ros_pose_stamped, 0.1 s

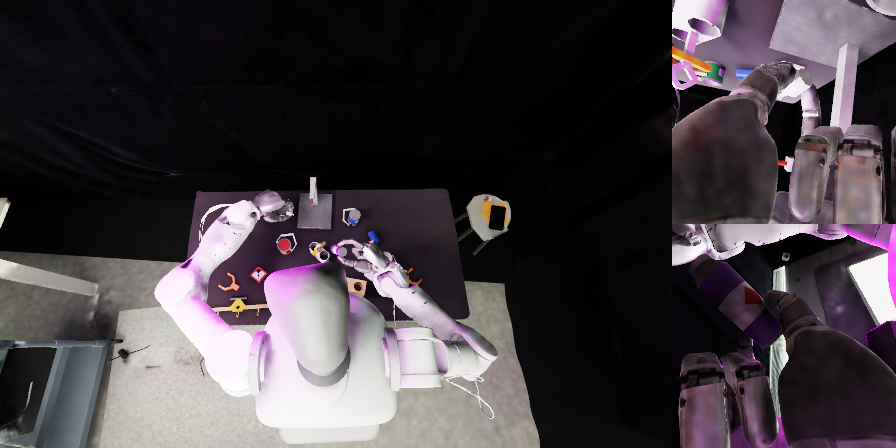R 331 -54 264, 13 99 -9, -91 8 -42, 28, tips -42 -78 194, -40 -121 199, -24 -81 96, -2 -80 90, 17 -88 80. L 534 144 136, 1 -46 -89, 88 -42 23, 13, tips -39 84 185, -39 113 190, -24 86 93, -4 87 86, 15 92 76. Camera 41 -14 1267, 36 -2 -93, -3 -100 2
right_pose: {position: {x: 0.3311, y: -0.0540, z: 0.2638}, orientation: {x: -0.595, y: 0.439, z: 0.325, w: 0.589}}
right_gripper: {position: 0.0282}
right_thumb: {thumb_x: -0.0417, thumb_y: -0.0782, thumb_z: 0.1940}
right_index: {index_x: -0.0398, index_y: -0.1210, index_z: 0.1992}
right_middle: {middle_x: -0.0236, middle_y: -0.0809, middle_z: 0.0962}
right_ring: {ring_x: -0.0019, ring_y: -0.0803, ring_z: 0.0895}
right_little: {little_x: 0.0170, little_y: -0.0877, little_z: 0.0803}
left_pose: {position: {x: 0.5338, y: 0.1436, z: 0.1358}, orientation: {x: 0.836, y: 0.496, z: -0.116, w: 0.207}}
left_gripper: {position: 0.0130}
left_thumb: {thumb_x: -0.0391, thumb_y: 0.0843, thumb_z: 0.1845}
left_index: {index_x: -0.0391, index_y: 0.1126, index_z: 0.1900}
left_middle: {middle_x: -0.0241, middle_y: 0.0865, middle_z: 0.0931}
left_ring: {ring_x: -0.0044, ring_y: 0.0866, ring_z: 0.0861}
left_little: {little_x: 0.0146, little_y: 0.0918, little_z: 0.0759}

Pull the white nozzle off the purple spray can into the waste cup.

right_pose: {position: {x: 0.3310, y: -0.0539, z: 0.2639}, orientation: {x: -0.595, y: 0.439, z: 0.326, w: 0.589}}
right_gripper: {position: 0.0000}
right_index: {index_x: -0.0397, index_y: -0.1209, index_z: 0.1992}
left_pose: {position: {x: 0.5768, y: 0.1697, z: 0.1118}, orientation: {x: 0.841, y: 0.515, z: -0.030, w: 0.162}}
left_gripper: {position: 0.0000}
left_thumb: {thumb_x: -0.0392, thumb_y: 0.0841, thumb_z: 0.1846}
left_index: {index_x: -0.0390, index_y: 0.1123, index_z: 0.1899}
